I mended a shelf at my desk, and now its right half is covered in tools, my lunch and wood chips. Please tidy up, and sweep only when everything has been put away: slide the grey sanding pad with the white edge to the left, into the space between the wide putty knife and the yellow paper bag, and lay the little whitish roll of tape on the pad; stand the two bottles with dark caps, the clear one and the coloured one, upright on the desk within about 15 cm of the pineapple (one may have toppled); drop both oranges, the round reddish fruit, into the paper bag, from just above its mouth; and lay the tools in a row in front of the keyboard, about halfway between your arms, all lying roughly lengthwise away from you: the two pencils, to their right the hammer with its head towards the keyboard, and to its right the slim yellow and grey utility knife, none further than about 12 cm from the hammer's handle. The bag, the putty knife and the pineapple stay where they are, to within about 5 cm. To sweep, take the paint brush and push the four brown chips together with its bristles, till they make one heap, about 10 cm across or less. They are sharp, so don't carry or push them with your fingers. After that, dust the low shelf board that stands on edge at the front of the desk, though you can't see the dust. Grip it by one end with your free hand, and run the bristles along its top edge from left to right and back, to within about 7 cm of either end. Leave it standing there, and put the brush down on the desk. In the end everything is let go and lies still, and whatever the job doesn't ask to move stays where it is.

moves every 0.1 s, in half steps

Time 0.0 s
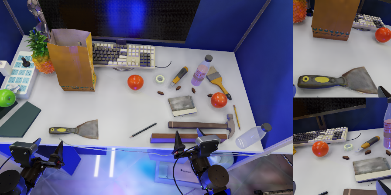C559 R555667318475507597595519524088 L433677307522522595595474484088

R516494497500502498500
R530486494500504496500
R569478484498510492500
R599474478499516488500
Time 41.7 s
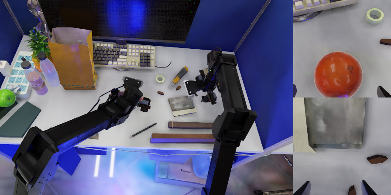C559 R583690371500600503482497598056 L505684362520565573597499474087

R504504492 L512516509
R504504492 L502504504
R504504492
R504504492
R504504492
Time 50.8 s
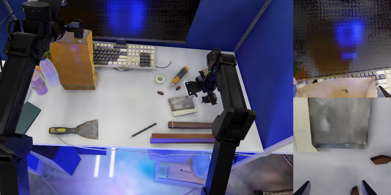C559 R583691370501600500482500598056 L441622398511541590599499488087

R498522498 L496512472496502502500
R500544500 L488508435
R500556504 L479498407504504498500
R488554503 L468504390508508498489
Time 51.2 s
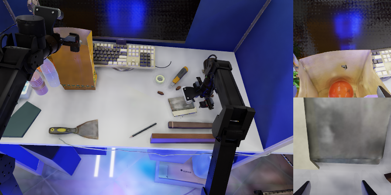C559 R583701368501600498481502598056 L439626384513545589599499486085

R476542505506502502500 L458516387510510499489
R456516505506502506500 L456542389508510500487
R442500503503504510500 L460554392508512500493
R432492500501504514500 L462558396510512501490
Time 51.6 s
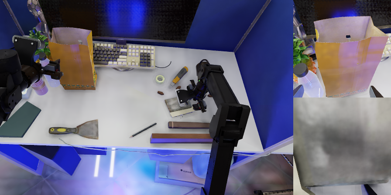C559 R575706368498600499482501598056 L430635361518541589598498481069

R428492496501504514500 L462560396510512501493
R424492494501506514500 L464564398508512500493
R418492495499506516500 L464568398508512500500
R406490497499506520500 L469572408508510500500
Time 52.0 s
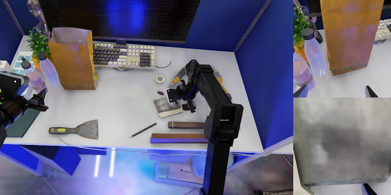C559 R562705367491600498483500599056 L422648340523537590597498476062

R400490496499506522500 L473572418508510500500
R396496494499506522500 L483552445506508500500
R394496494499508524500 L492534465504506502500
R394496496499508524500 L499514486504506502500
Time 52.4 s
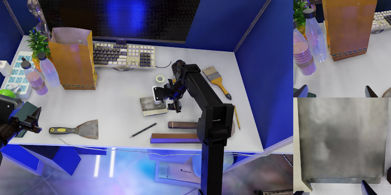C559 R543704366479598498485499599056 L418657330526535590596499473062

R394498496497508524500 L500508494
R394498496497508524500
R392498496497506524500 L502504500
R392496496497506524500 L502504500
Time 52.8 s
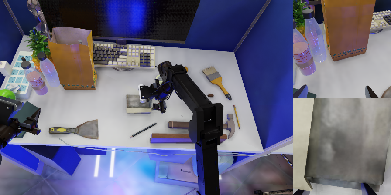C559 R527704365469595497488499599056 L418657330526534590596500472062

R392496494497506524500 L502504500
R392496494497508526500 L502504500
R390496494497506526500 L502504500
R390496496497506524500 L502504500
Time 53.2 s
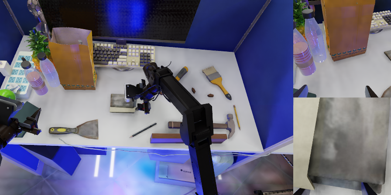C559 R509704364458591497491499600056 L418657330526534590596500472062

R390494494497504524500 L502504500
R392494494497504524500 L502504500
R392494494497504526500
R392494494497502526500
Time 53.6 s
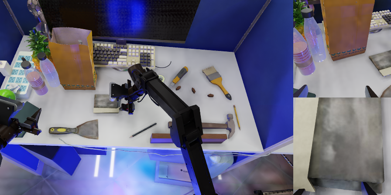C559 R490704363448585497493499600056 L418657330527534590596499472062

R392494494497502524500
R392494494497500524500
R392494492497500524500
R398494492497500524500
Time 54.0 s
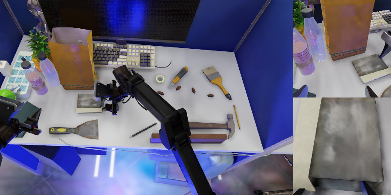C559 R468704362436577497494499600056 L418657330527534590596499472062

R402494492497500522500
R426494494497500516500
R450496493497500512500
R476496497498502508500
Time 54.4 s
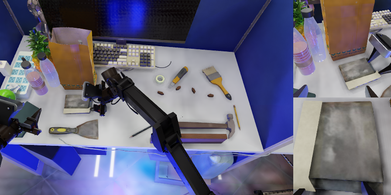C559 R457704361431572497494499600056 L418657330527534590596499472062

R488494501498502506500
R492494502
R494494500
R496494498
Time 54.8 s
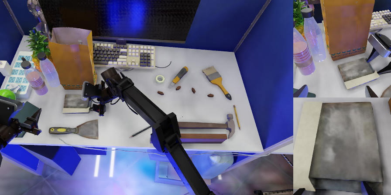C559 R456704361430571497495499600056 L418657330527534590596499472062

R496494498
R494494500
R496492500
R496492500
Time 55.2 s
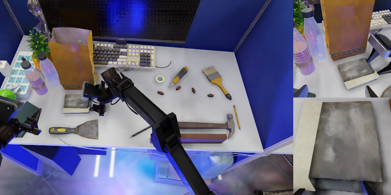C559 R456705361430571497495499600056 L418657330527534590596499472062

R496492498
R496492498
R496492500
R496492498
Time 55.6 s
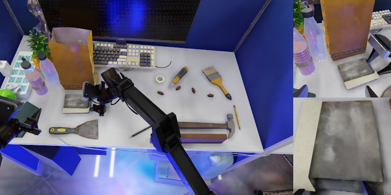C559 R456705361430571497495499600056 L418657330527534590596499472062

R496492500
R496490500
R496490498
R496492500
R496492500
R496490498
R496492498
R496492500
R496490500
R496490500
R496490500
R496492500
R496492500
R508484498
R522476497
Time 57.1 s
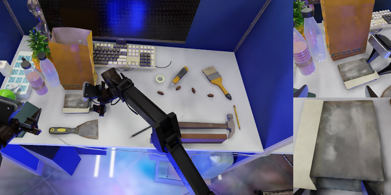C559 R457705360430572496495500600056 L418657330527534590596499472062

R556456507500504502500
R585438521502510502500
R609426548504520504500
R615426563506526504500
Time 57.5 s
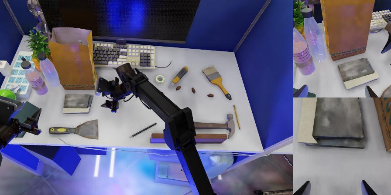C559 R471698363432573500501502600056 L418657330527534590596499472062

R618446565504528502500
R621462561502530498500
R625472561502532498505
R627474563502534498505
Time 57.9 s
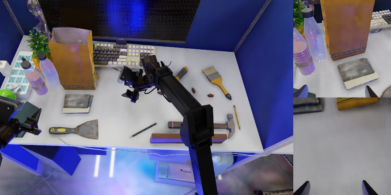C559 R494692375434574513520501598057 L418657330527534590596499472062

R628474565502534498500
R626474565502534498500
R627482561500534498500
R627486563502534498500
